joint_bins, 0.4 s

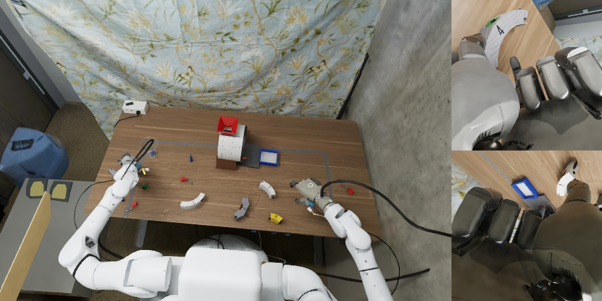R joints -106 -52 42 -132 -34 18 21, 410 -292 194, 25 7 -97, -93 -26 -26, 48, tips -42 -144 235, -37 -204 236, -9 -152 134, 12 -153 130, 32 -157 124. L joints 57 68 12 -103 68 -2 -39, 521 545 80, -10 70 -71, 100 9 -5, 47, tips -57 142 228, -58 201 230, -23 155 128, -2 156 126, 18 164 119. Camera -106 5 1329, 54 2 -84, 6 -100 1

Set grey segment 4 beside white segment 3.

128 128 128 128 128 128 128 137 128 128 128 128 128 128 128 128 128 128 128 128 128 128 128 126 123 135 140 135 128 140 124 128 128 128 128 128 128 128 128 128 128 128 128 128 128 128
